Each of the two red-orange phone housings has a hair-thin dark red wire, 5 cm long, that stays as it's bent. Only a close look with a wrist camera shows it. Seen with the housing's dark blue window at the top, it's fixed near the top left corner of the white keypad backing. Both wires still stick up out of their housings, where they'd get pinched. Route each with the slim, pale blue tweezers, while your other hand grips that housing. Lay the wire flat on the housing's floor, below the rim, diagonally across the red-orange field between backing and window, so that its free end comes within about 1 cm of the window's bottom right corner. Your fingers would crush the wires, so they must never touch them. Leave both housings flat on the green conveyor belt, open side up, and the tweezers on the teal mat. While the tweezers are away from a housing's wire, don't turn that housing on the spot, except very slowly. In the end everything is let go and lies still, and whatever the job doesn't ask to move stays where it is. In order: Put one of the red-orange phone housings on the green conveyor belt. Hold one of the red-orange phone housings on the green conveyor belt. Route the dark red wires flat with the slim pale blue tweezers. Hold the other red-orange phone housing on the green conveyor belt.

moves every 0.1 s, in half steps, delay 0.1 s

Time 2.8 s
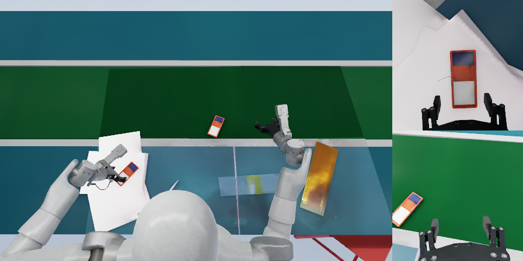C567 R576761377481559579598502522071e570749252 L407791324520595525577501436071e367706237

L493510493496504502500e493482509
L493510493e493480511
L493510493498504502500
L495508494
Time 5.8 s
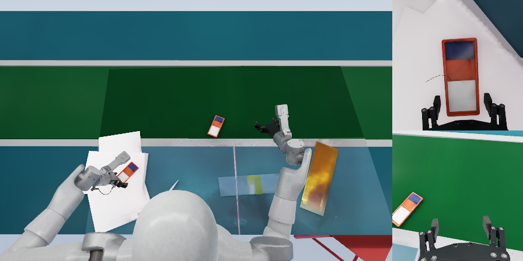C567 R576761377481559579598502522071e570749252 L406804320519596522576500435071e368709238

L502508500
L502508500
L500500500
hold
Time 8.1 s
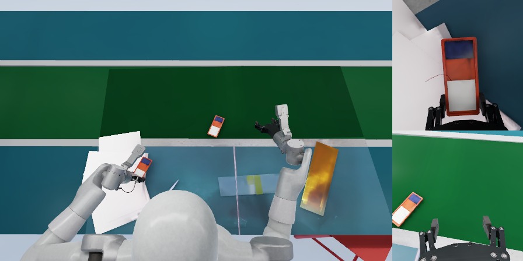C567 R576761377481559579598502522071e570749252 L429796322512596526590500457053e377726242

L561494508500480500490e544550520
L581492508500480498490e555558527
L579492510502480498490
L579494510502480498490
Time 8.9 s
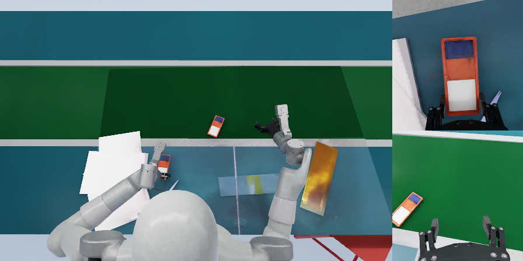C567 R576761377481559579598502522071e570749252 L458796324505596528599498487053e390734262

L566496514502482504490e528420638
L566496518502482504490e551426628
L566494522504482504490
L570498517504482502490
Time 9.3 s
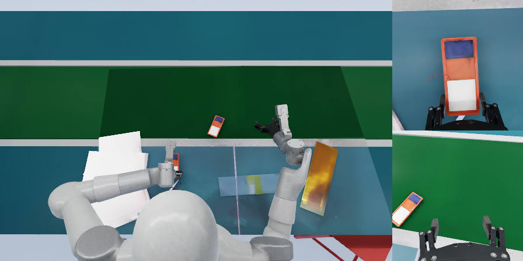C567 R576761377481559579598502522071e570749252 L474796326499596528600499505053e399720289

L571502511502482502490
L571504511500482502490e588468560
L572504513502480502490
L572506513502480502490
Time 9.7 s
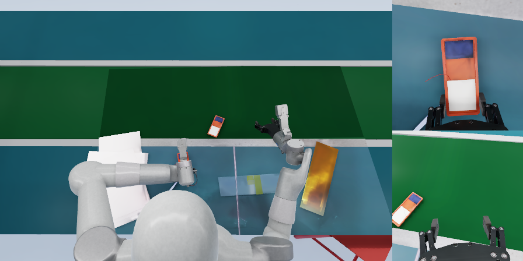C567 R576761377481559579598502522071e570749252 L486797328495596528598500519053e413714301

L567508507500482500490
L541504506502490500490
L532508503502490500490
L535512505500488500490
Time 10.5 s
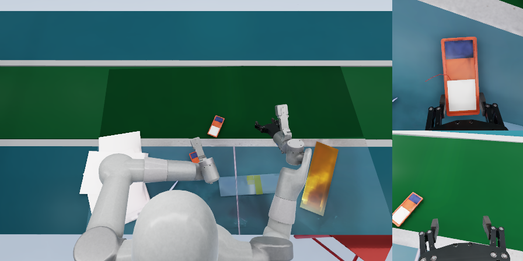C567 R576761377481559579598502522071e570749252 L504800331490596527593500537053e436715305

L512512497
L510514497498496500490
L510514497
L512512497
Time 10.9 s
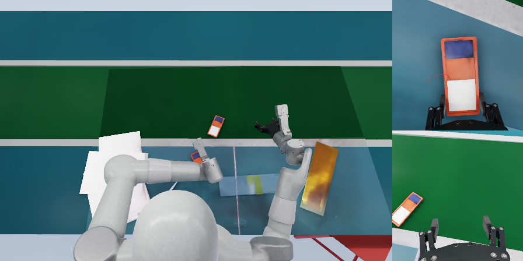C567 R576761377481559579598502522071e570749252 L506802331489596527592500539053e439716304

L510508497500498500490
L504506498
L502504498
hold
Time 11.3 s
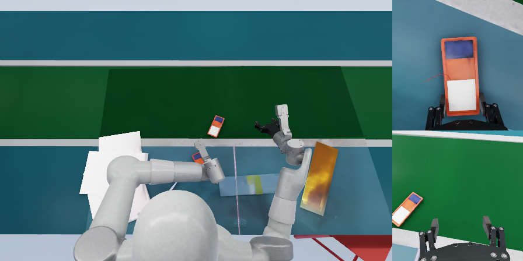C567 R576761377481559579598502522071e570749252 L508803331488596527591500541053e441717303

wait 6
L500502500
L500504500
L500506500
L500508500e497516490
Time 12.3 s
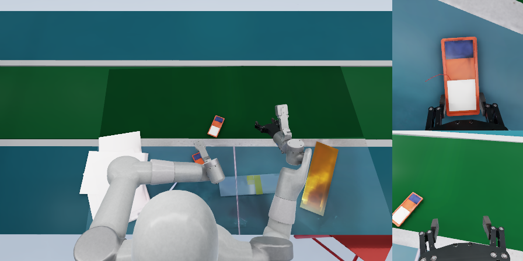C567 R576761377481559579598502522071e570749252 L508804331488596527591500541053e441717303

L500508498e497518490
L499508494
L498506500
L498506502
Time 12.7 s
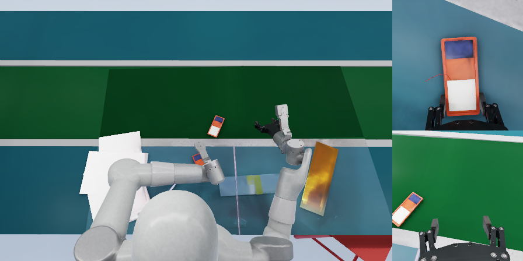C567 R576761377481559579598502522071e570749252 L508806330488596527592500540053e441719302

L498506502
L500500500
hold
L500498500
L500496498
hold
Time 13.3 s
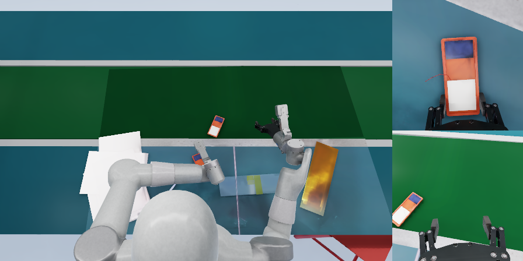C567 R576761377481559579598502522071e570749252 L508806330488596527592500540053e441720302

hold
hold
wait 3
R483506490500498500500 L500500502500500500520
R468514477500496500500 L500498502500500500520
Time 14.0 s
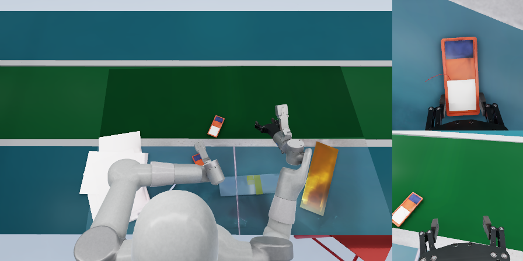C567 R576761377481559579598502522071e570749251 L508806330488596527592500540053e441719302

R450524467498494500500 L496484500504504500516
R444528461 L494470497508510499500
R461520474 L494478499506508499500
R459522472498496500500 L485480495512514499500
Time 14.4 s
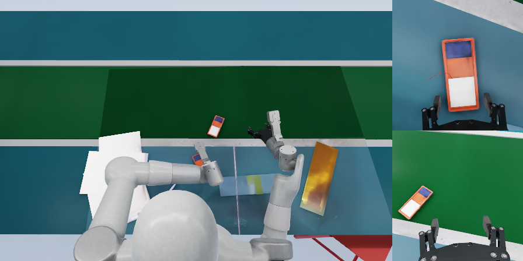C567 R567765371479559578597502525071e566752245 L507802330490595530593498537070e438717303

R450522465 L477474490518520498500
R453522468500496500500 L479478488514518501500
R453524468500496500500 L474482484514518499460
R448526463500496498500 L466482479518522498460
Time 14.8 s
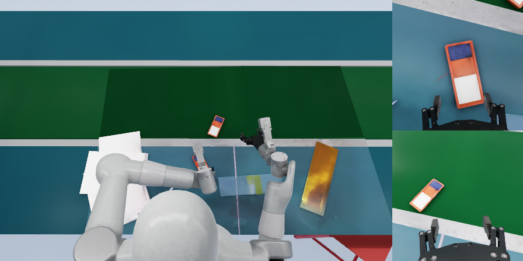C567 R559769365477559577596502527071e561753239 L504797328495591541597494525064e432714305

R450524467 L466488481514518501468
R452524467498496500500 L468490481514520499487e475460513
R448524465 L462488480518524498500e473448515
R455522468498496500500 L462490484516518500500
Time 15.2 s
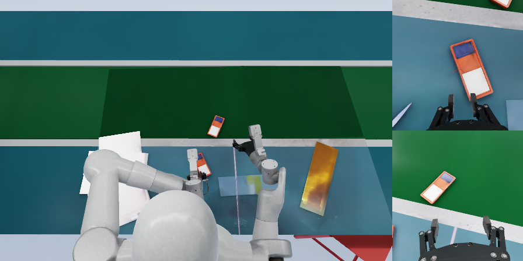C567 R549773359476560577596501529071e557754231 L497794324504585552599489510027e425708306

R452524467 L464496479516518500500
R448526465500496500500 L459498476518522500500e485466508
R451524469e496494464 L462500478512518501500e491468507
R457524468498496500500e503494466 L464498481514520501500
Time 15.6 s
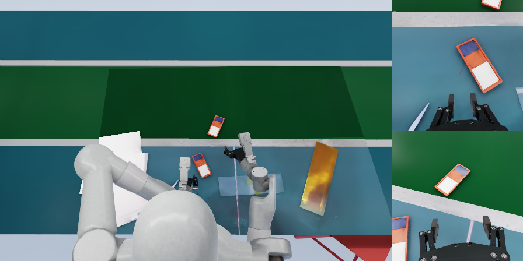C567 R538778352474560576595502531071e552754223 L489792320514578562599488493027e420702308

R450526463500494498500 L458500478518522498500
R456524466 L462506478512518501500
R454526466498496500500 L462508478514518501500
R448526465e505490467 L459504476518522498500e445524475
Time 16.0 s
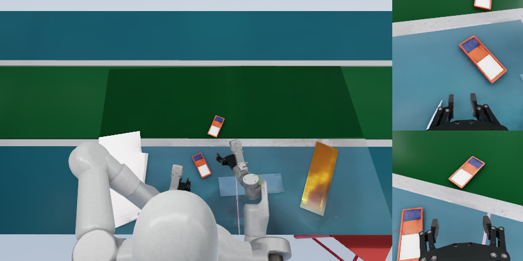C567 R530783346473560575594500534071e551752216 L483791317525568569596488476027e414700306

R455522468e513490473 L457510476512516503500e428534467
R458528466498494498500 L451518473510512501500
R452530465498494498500 L457516470516520498500
R457528468 L453522474510514503500e413532434
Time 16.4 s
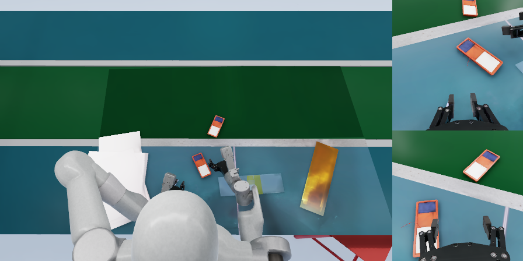C567 R521788339471561574593500537071e551751211 L476792313537558572591491460027e401705299

R459528470498496500500 L459524476510512503500e430522439
R461530472e514492483 L470518481514516499500
R465530473e519494488 L466522481510514501500
R476524478498496498500 L475516486506510501500e462508458
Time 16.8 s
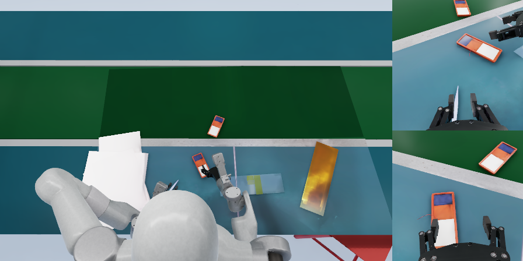C567 R513793334470561573593500538071e551749208 L470794309545551573586495450027e389709288

R482520484 L481518488506508501500e468512459
R487520487 L487518493508508499500
R489520489500498500500 L489518493506508499500
R489516491e520498502 L491514493504508502500e479510466
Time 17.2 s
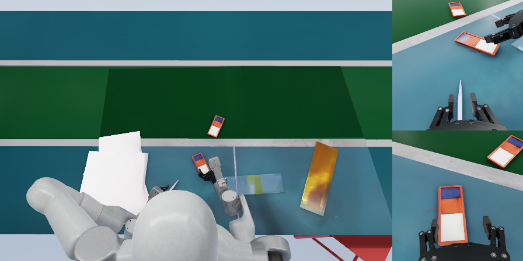C567 R510796332469561573592500539071e553749207 L468797308550547573583497445027e384711282

R489516491e523500506 L491512491504506502500e474510456
R491514493 L487512495504504500500
R491512495500498498500 L493514495504506500500
R493510495 L493510495504504502500e485510469
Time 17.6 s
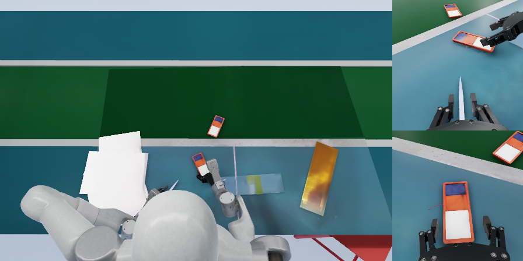C567 R508798331468561572592500540071e555749207 L467798307553544572581499441027e381712277

R496506498 L497508492e485508471
L494508497
L500504498
L500504496
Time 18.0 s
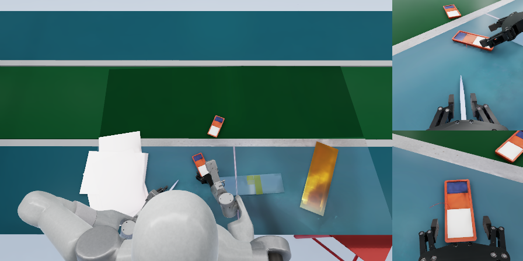C567 R508799330468562572592500540071e555749207 L466799307554543572580500440027e379713274

L500504496
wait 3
R500506498 L500504496
R500510498 L497510494
R500514496 L498512496e491510473
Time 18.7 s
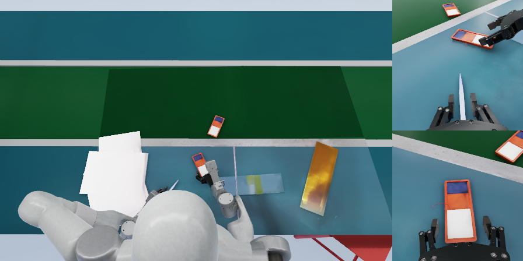C567 R508800330468561572592500540071e555749207 L466800306554544572580500440027e379714273

R500514496 L498512496e489512467
R500514498e515500507 L492514499
R500514498e517500508 L498514498
R502510500 L500510500
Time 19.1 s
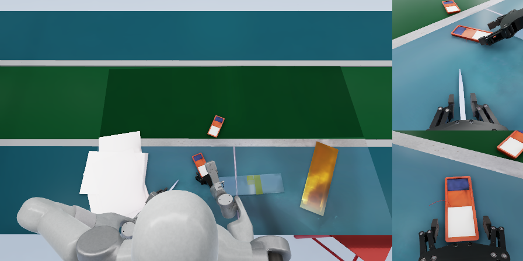C567 R507803330469561572592500540071e556749207 L466803305554544572580500440027e378716269

R502508500 L500508500e497506486
R500506500 L500506502e494506484
R500506498 L496508500
L498506500
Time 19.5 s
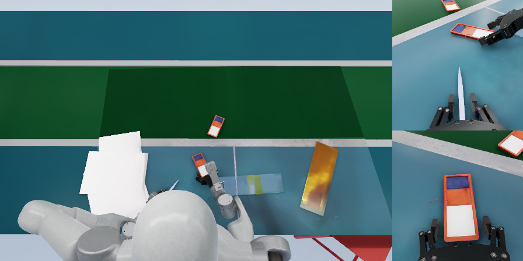C567 R507804330469561572592500540071e556749208 L466805306554544572580500440027e378717268

L500506500
L500508500
R500500500 L500500500
L500500500
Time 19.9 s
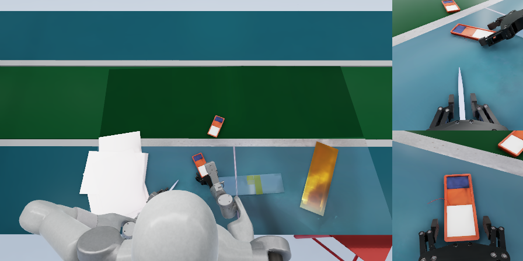C567 R507804330468561572592500540071e556749208 L466805306554543572580500440026e379718268

L498498500
hold
hold
hold
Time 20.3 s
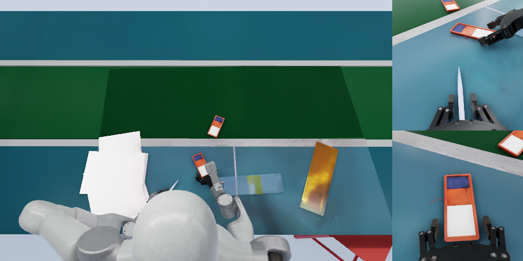C567 R507804330468561572592500540071e557749208 L466805306554544572580500440026e379718268

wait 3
R502502500500500500491 L498502502500500498490
R502502500500500500491 L496504504500500498490
R502502500500500500460 L496504502502500500478
R502502500500500500460 L498502500500500500483
R500500500500500500460 L500502500500500500493
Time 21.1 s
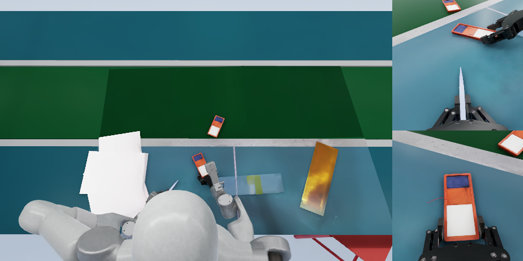C567 R508804330468561572592500540052e557749208 L466805306554543572580500440008e379718268

R500500500500500500460 L500502498500500500494
R500500500500500500460 L500502498500500500494
L500502498500500500494
R500498500 L502488500493508513494
R500494500 L502474500486518523494
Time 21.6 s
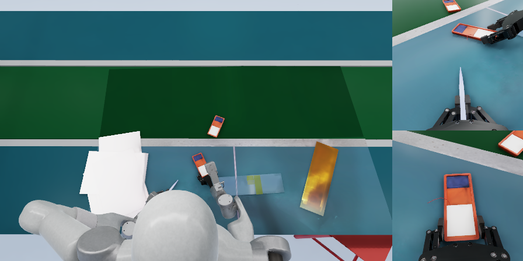C567 R508804330468561572592500540052e557749208 L466805306554545571579501439007e378716268

R500490500 L507458507484522524494
R500486500 L510448521488520523494
R502486500 L519442530488520523494e480446496
R502486500e514498503 L523442534488522523494e488456503
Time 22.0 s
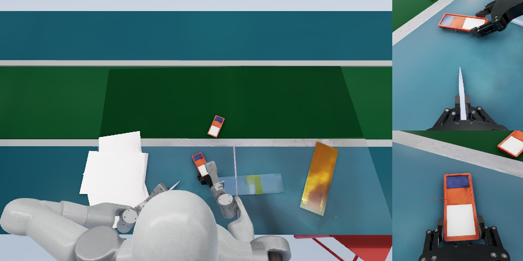C567 R508803330468562572592500540052e557749208 L467799306553564555568507427007e373704269

R502484500e514498503 L528440543490520523494
R500482502 L533442547490520523494
R498480502 L541444550490524523494
R500482502 L541448552490524523494
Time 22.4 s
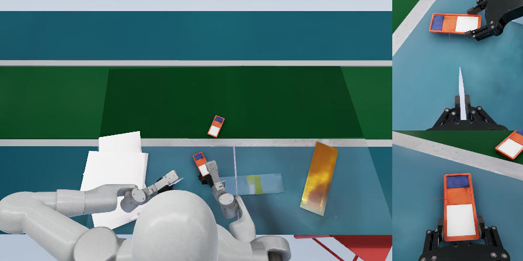C567 R508800330469562572592500540052e559748208 L471790312547580539554509416007e374697275

R504486504 L542452554490522523494
R508490503 L542456554490522525494
R508496503 L541460552490522523494
R506500501 L537468549492518519494
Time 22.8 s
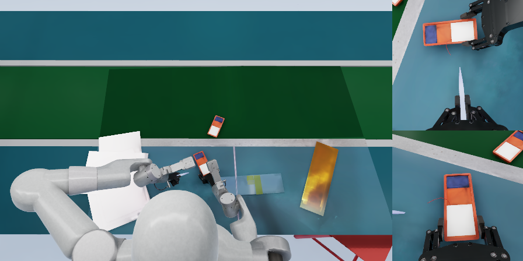C567 R509799330469562572592500540052e559748208 L479783321536591522538507408007e384692290

R504500502 L526478538495512515494
L521484530495512515494
L518488524493512515494
L518488524495510513494
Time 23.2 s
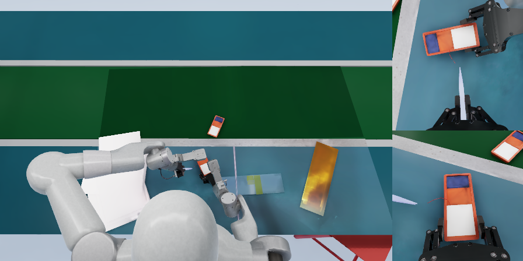C567 R510799331469562572592500540052e560748208 L483780327526596513527505404007e395687300

L514490521497508510494
L507494513499506506494e534462517
L505500512497508506494e540456518
L504502516495510513494
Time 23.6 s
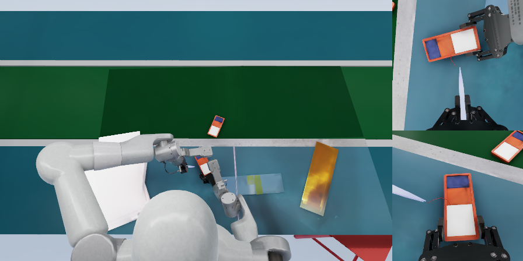C567 R510799331468562572592500540052e560748208 L486779329520598507521502402007e405681305

L508502517495510513494
L509504513495510513494
L505502512497506508494e545468512
L503498508e525474506
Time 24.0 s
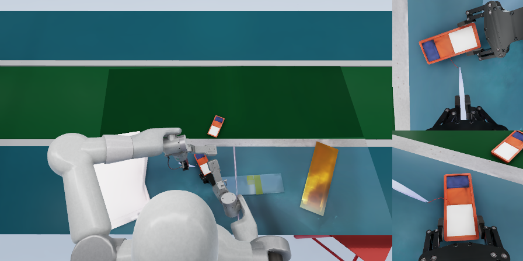C567 R510799331468562572592500540052e560748208 L488780331513599501514499401007e413676308

L497496508
hold
hold
L500514502502502498494
L500528500503502494494
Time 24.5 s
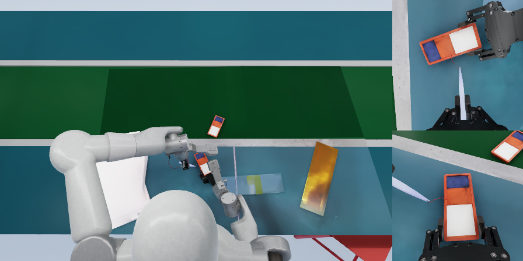C567 R510799331468562572592500540052e560748208 L488780332512599502514500401007e415674309

L498528496
L497518494
L499508506
L494504517e510488501
